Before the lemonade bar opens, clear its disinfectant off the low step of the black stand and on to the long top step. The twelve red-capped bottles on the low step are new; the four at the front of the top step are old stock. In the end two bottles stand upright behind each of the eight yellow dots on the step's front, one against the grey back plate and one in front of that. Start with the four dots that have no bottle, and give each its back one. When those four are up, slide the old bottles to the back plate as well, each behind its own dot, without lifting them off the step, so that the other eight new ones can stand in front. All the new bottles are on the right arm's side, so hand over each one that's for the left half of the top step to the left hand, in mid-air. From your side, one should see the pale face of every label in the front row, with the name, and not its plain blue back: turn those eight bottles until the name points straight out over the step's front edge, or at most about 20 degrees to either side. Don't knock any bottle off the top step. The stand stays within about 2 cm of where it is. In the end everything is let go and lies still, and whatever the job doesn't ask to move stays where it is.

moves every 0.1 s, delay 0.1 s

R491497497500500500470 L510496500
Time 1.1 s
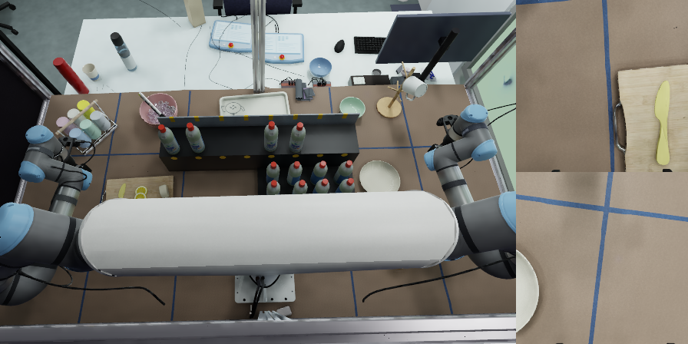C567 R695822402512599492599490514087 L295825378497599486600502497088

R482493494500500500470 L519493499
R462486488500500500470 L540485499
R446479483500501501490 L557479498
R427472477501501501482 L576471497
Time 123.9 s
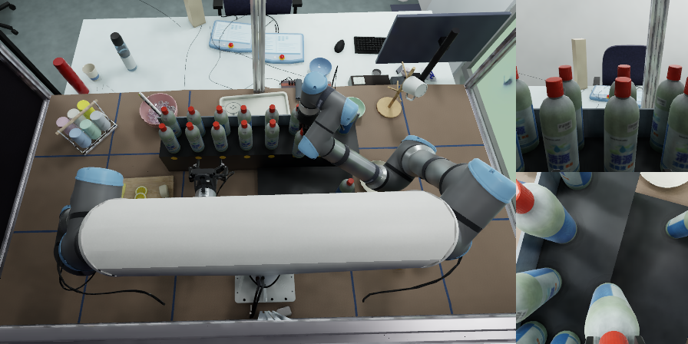C567 R537783413500600500525500403039 L443792388498534594600500502087

R495505537500508500490
R497503523500504500490
R498502513
R499501507
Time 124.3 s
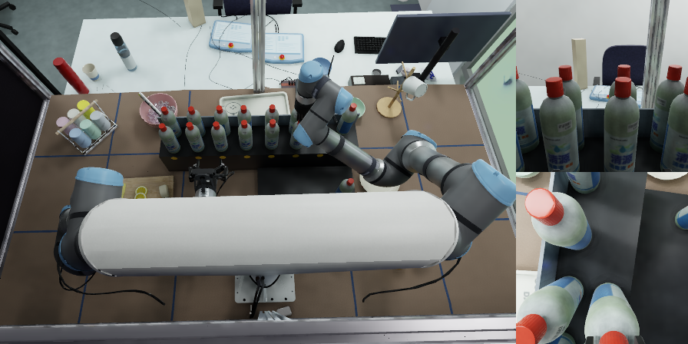C567 R536785423500600500515500401039 L443792388498534594600500502087

R499501504
R499500502
hold
hold
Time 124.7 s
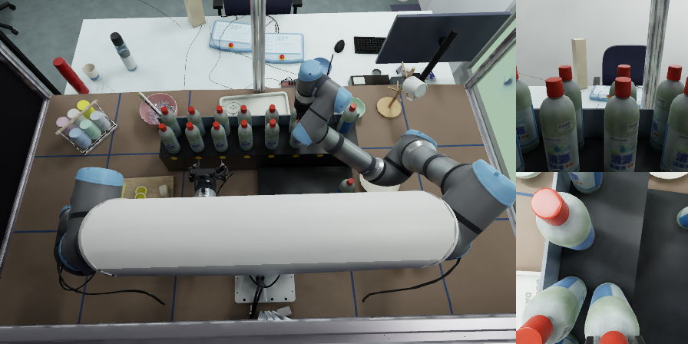C567 R535785424500600500515500401039 L443792388498534594600500502087

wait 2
R500504499
R500507499
R500509499
R501511499
R501509499
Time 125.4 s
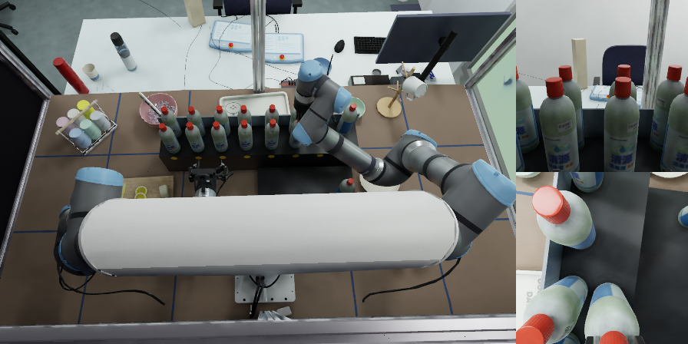C567 R535786424500600500514500401039 L443792388498534594600500502087

R501507499
R501505499
R501504499
R501503499
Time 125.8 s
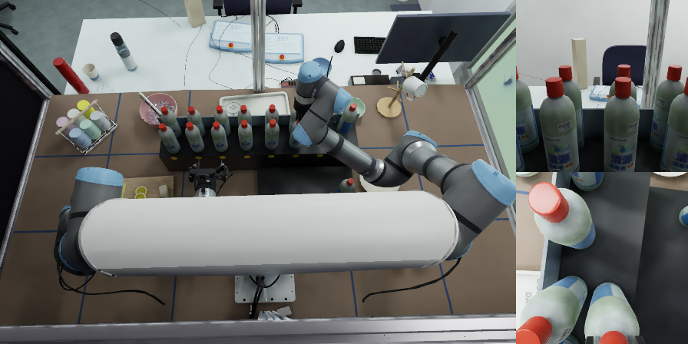C567 R535787424500600500514500401039 L443792388498534594600500502087

R501502499
hold
hold
hold
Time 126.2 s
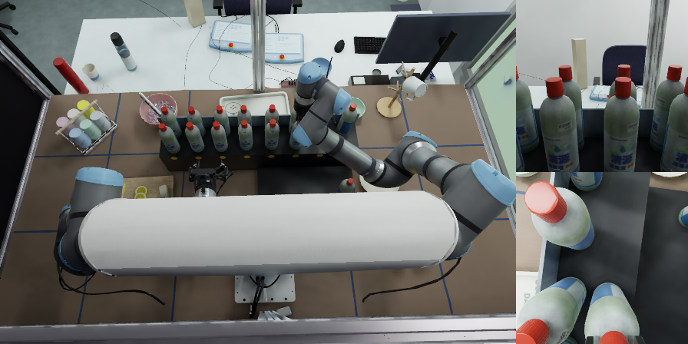C567 R535788424500600500514500401039 L443792388498534594600500502087

hold
hold
R500498500500500500519
R500498500500500500519
R499497500500500500519
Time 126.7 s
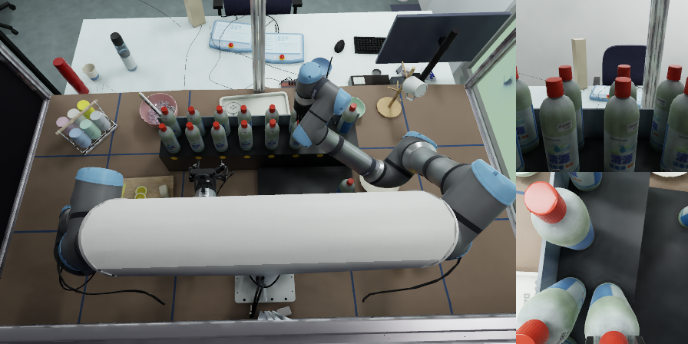C567 R535788424500600500514500401039 L443792388498534594600500502087

R499497500500500500519
R500489500500500500517
R501482499
R507474494
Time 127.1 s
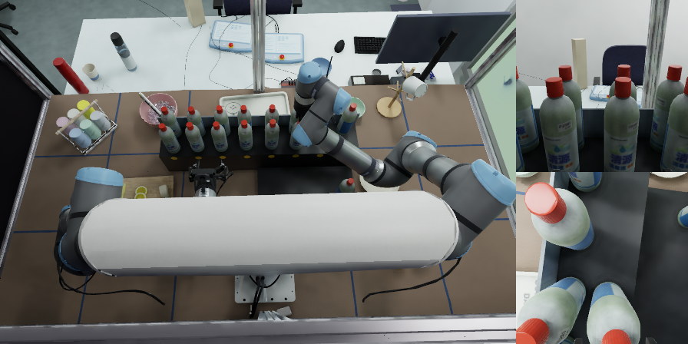C567 R535787424500600500514500401058 L443792388498534594600500502087

R512468489
R522474480500497500500
R531482472501495500500
R544497460500482500500
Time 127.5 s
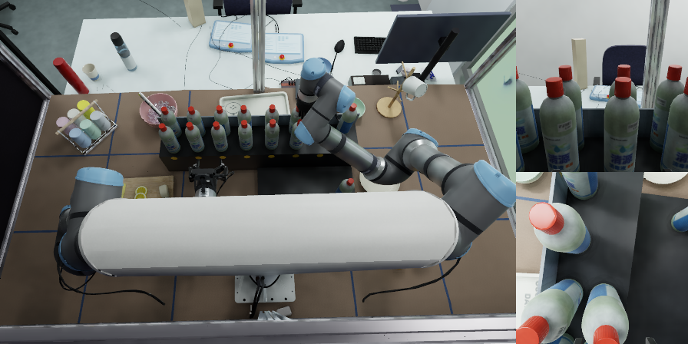C567 R538780422500600500515500401057 L443792388498534594600500502087

R556510450500470500500
R565521442500457500500
R570529436500448500500
R571537433500442500500
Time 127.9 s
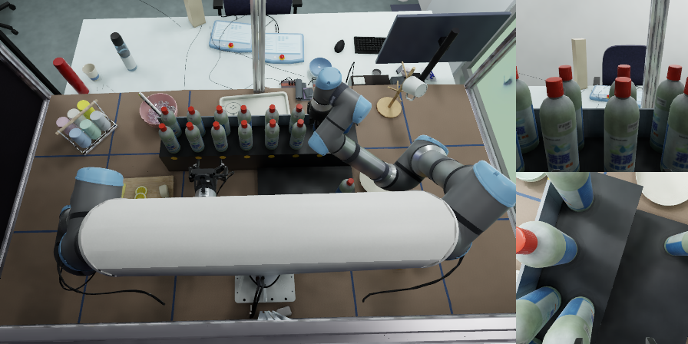C567 R550781411500600500536500407057 L443792388498534594600500502087

R570543432500439500500
R568549432500438500500
R566553433500437500500
R562557435500438500500
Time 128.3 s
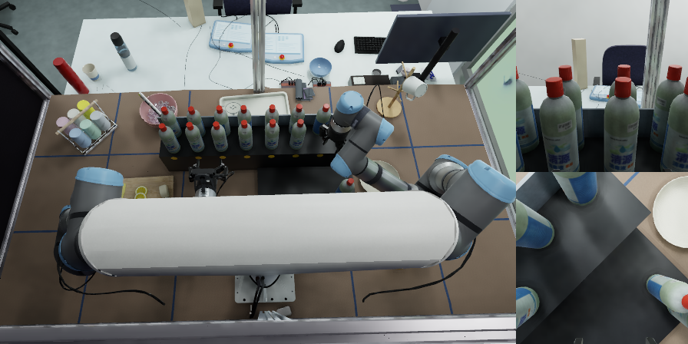C567 R568792395500600500576500435057 L443792388498534594600500502087

R558560438500439500500
R551557444500448500500
R545553450500456500500
R537544459500469500500
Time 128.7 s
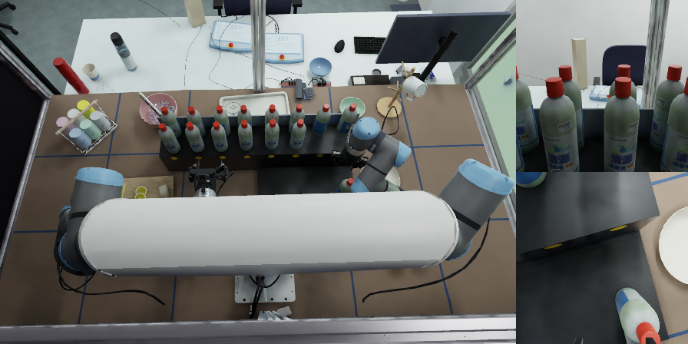C567 R582806381500600500598500480057 L443792388498534594600500502087

R530536466500480500500
R520524477500488500500
R513515486500494500500
R507508492500497500500
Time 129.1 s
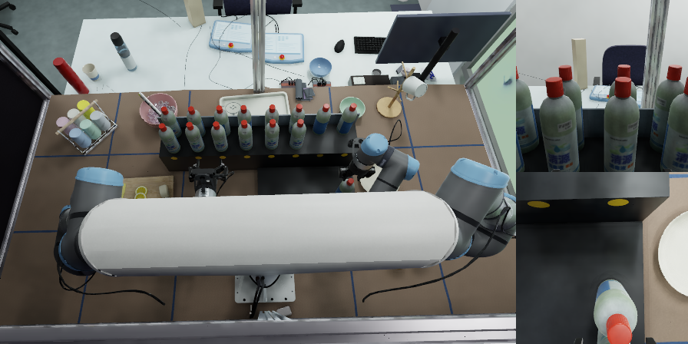C567 R590815373500600500600500500057 L443792388498534594600500502087

R504504496
R502502498
R501502499
hold
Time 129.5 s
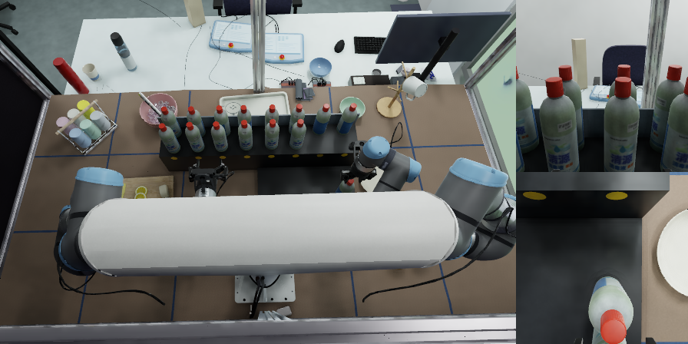C567 R591816371500600500600500502057 L443792388498534594600500502087

hold
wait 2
R500506504
R500512507
R500520507
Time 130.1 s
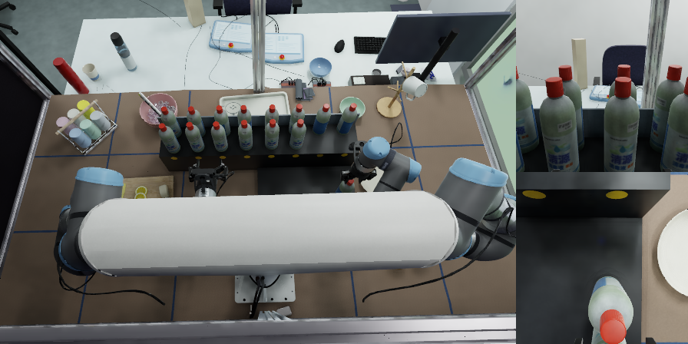C567 R591817371500600500600500502057 L443792388498534594600500502087

R499527507
R499527505
R500525503
R500518502
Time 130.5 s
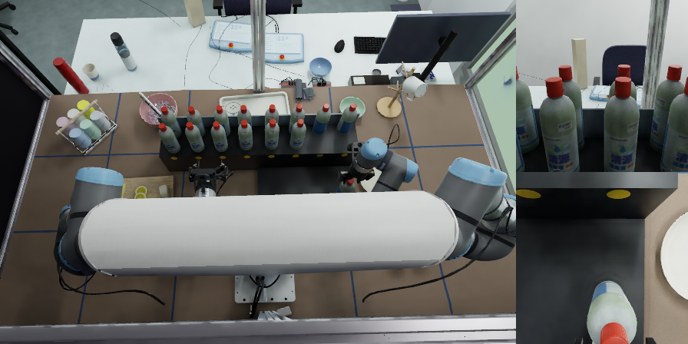C567 R591823373500600500600500502057 L443792388498534594600500502087

R500511501
R500506500
R500503500
hold
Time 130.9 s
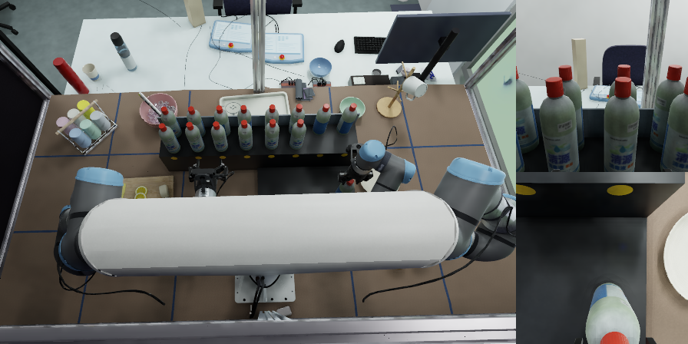C567 R591826373500600500600500502057 L443792388498534594600500502087

hold
hold
hold
R500499500500500500460
R500498500500500500460
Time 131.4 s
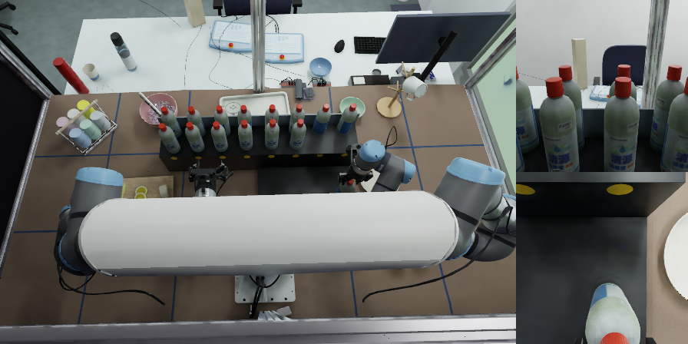C567 R591826373500600500600500502057 L443792388498534594600500502087

R500498500500500500460
hold
R500498500500500500460
R500498500500500500460
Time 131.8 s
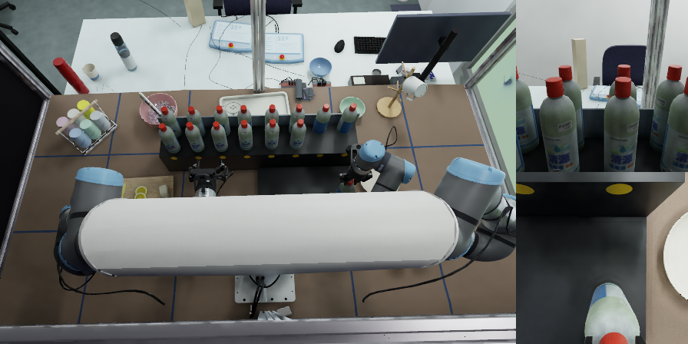C567 R591826373500600500600500502040 L443792388498534594600500502087

R500498500500500500460
R499499500500500500460
hold
hold
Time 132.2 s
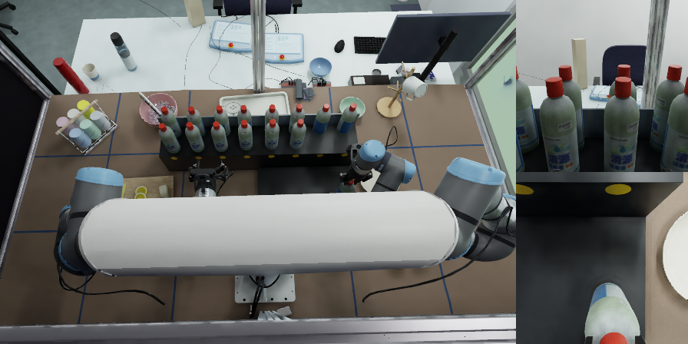C567 R591826373500600500600500502040 L443792388498534594600500502087

hold
R499491501
R499481501
R495462505500506500490
R491445508500513500490
R480431516500532500490
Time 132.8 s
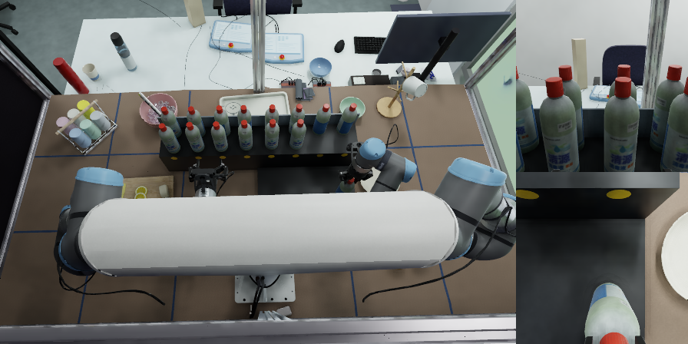C567 R591821374500600500600500501040 L443792388498534594600500502087

R471422524500549500490
R462418531500563500490
R456416536500572500490
R455422542500574500490
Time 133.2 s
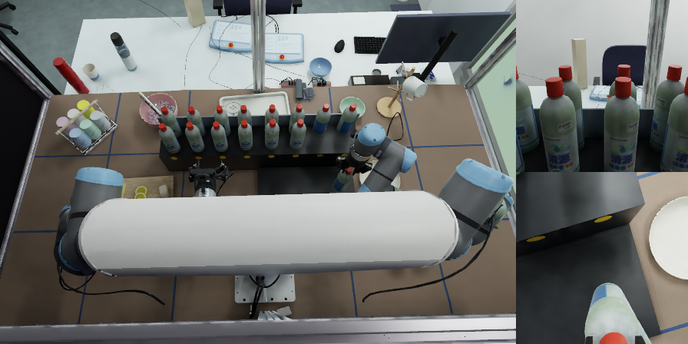C567 R584804379500600500594500466040 L443792388498534594600500502087

R456429546500573500490
R461445556500570500490
R465458565500568500490
R472476576500568500490
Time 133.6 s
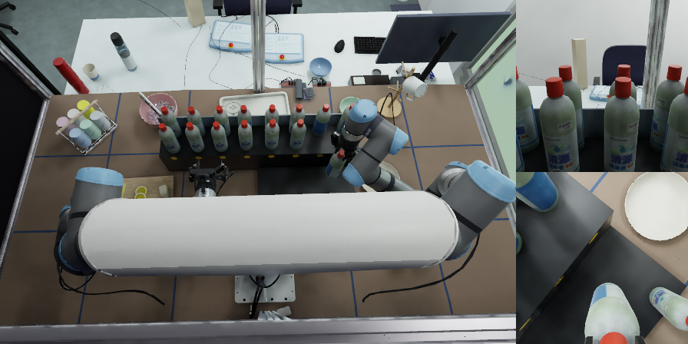C567 R573787390500600500558500419040 L443792388498534594600500502087

R477490585500569500490
R482500584500557500490
R485506581500544500490
R489507567500528500490
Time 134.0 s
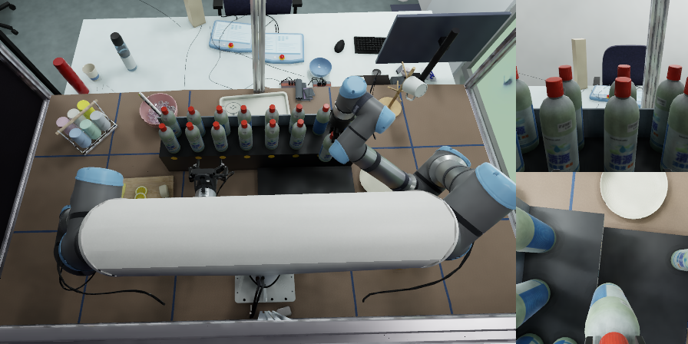C567 R567783408500600500507500400040 L443792388498534594600500502087

R492507555500516500490
R495505538500508500490
R497503524500504500490
R498502514
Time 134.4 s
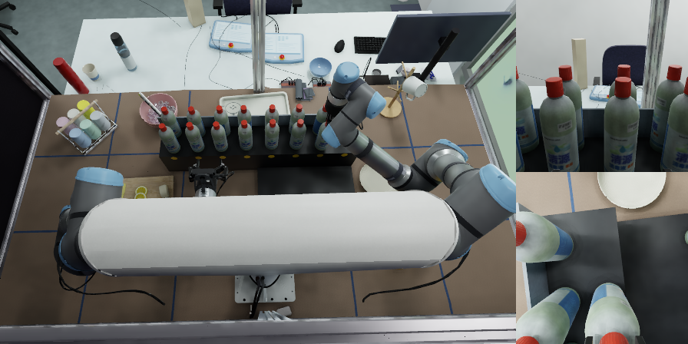C567 R564785423500600500489500401040 L443792388498534594600500502087

R499501507
R500500504
R500500502
hold
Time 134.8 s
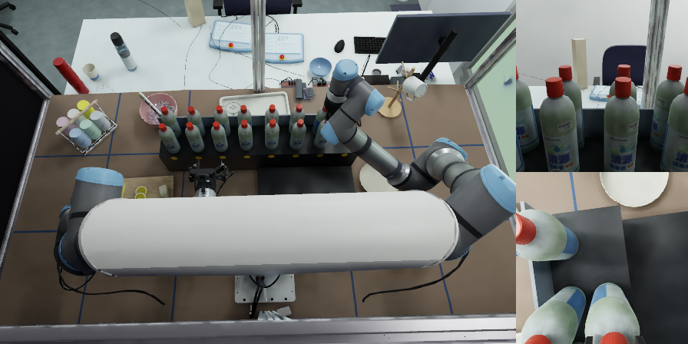C567 R564785424500600500488500401040 L443792388498534594600500502087

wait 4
R500504500
R500508500
R500509500
R501511499
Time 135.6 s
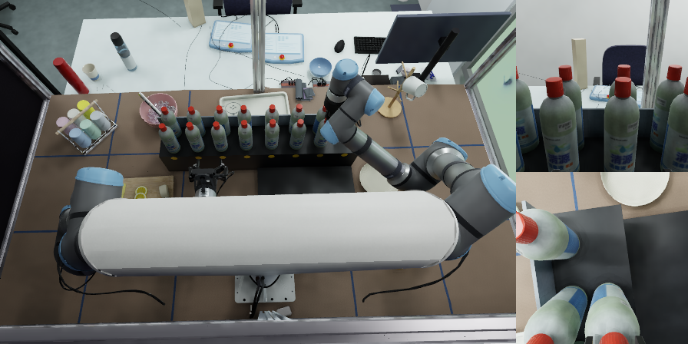C567 R563785425500600500488500401040 L443792388498534594600500502087

R501509499
R501506499
R501505499
R501503499
